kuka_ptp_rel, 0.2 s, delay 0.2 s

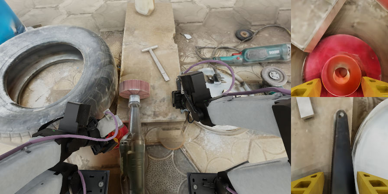R joints 22 90 28 10 9 12, 317 -131 57, 62 8 -78, 12 -99 -1, 39. L joints -10 60 8 -15 21 39, 162 139 31, 30 -43 -85, -81 -58 1, 47. Camera 2 -1 625, 48 2 -88, 2 -100 -1

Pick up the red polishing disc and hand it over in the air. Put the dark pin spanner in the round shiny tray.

R: PTP_REL {A1 -0.19, A2 -0.07, A3 -0.11, A4 0.18, A5 -0.29, A6 0.04}
R: GRIP(24.1)
L: PTP_REL {A1 0.06, A2 0.13, A3 0.03, A4 0.13, A5 0.33, A6 -0.01}
L: GRIP(35.9)
